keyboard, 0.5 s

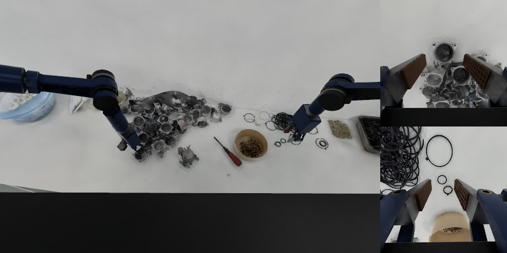R 452 722 393, 0 100 0, 4 0 -100, 41. L -221 707 315, 1 100 1, -75 0 66, 65. Base. Head 0 58. Camera 778, 0 85 52, 100 0 0

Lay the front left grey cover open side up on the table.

L> a2 f28 s1
